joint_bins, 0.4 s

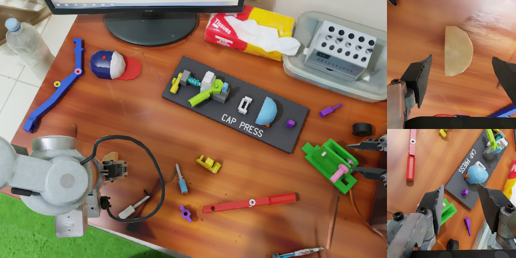R joints 41 18 -72 99 27 18 -64, 461 -205 247, 11 61 -79, 77 45 45, 36. L joints 121 41 -58 -131 20 16 50, 330 239 61, 25 9 -97, -34 94 0, 66. Camera 240 4 842, 29 10 -95, 32 -95 0

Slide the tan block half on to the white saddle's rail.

128 128 128 128 128 128 128 102 137 131 128 135 131 130 123 184
